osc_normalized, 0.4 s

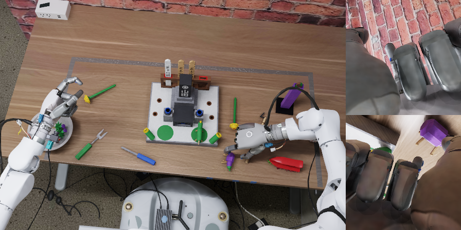R 396 -206 63, -15 20 -97, -23 -96 -16, 38, tips -27 -140 241, -23 -185 241, -2 -142 143, 18 -144 136, 36 -150 126. L 482 333 321, 37 -91 18, 89 29 -34, 30, tips -47 143 232, -45 180 232, -14 143 136, 7 145 130, 26 151 122. Camera -9 -10 1352, 38 4 -92, 10 -100 0

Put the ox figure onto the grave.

[-0.007, 0.045, -0.061, 0.017, 0.073, -0.014, 0.15, 0.000, 0.000, 0.000, 0.000, 0.000, 0.000, 0.000, 0.000, 0.000, 0.000, 0.000, 0.000, 0.000, 0.000, 0.000, 0.000, 0.000, 0.000, 0.000, 0.000, 0.000, 0.32, 0.000, 0.000, 0.000, 0.000, 0.000, 0.000, 0.000, 0.000, 0.000, 0.000, 0.000, 0.000, 0.000, 0.000, 0.000]
